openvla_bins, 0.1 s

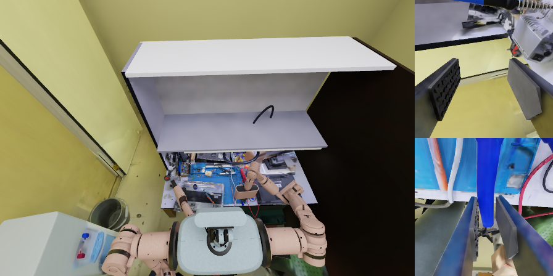R 259 468 1152, -2 75 66, 99 -6 11, 17. L -244 335 1128, -51 -45 73, 7 82 56, 50. Camera 1241, -1 -63 -78

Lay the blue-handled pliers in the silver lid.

128 127 128 128 128 128 34 128 128 128 128 128 128 155
